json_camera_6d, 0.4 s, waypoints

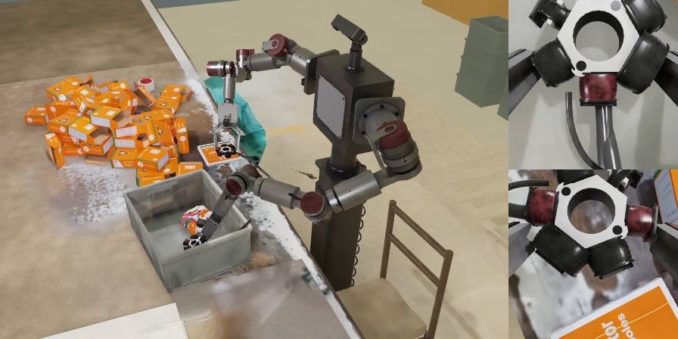R -119 -81 2176, -5 100 5, -99 -6 8, 81. L -200 282 1831, -40 66 64, 36 -53 77, 80. Camera 1275, 0 -83 -56
{"right": {"position": [-0.119, -0.081, 2.176], "rotation": [-0.085, 0.045, -0.995, -0.995, -0.056, 0.083], "gripper": 0.081}, "left": {"position": [-0.200, 0.282, 1.831], "rotation": [-0.845, -0.535, 0.021, 0.355, -0.530, 0.770], "gripper": 0.080}}

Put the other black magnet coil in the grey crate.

{"right": {"position": [-0.119, -0.081, 2.176], "rotation": [-0.086, 0.044, -0.995, -0.995, -0.056, 0.083], "gripper": 0.062}, "left": {"position": [-0.200, 0.282, 1.831], "rotation": [-0.845, -0.535, 0.021, 0.355, -0.530, 0.770], "gripper": 0.064}}
